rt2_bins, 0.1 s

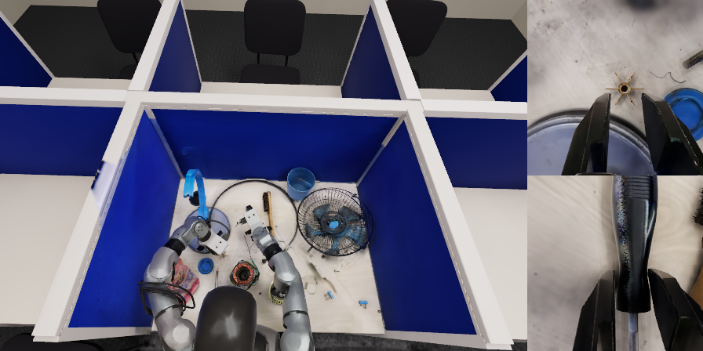R 406 -12 20, 54 16 -83, 47 -87 13, 22. L 285 119 59, -26 -40 -88, -85 52 2, 23. Camera 56 -48 1059, 49 2 -87, 7 -100 1

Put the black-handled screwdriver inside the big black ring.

0 128 128 128 128 128 128 255 128 128 128 128 128 128 180
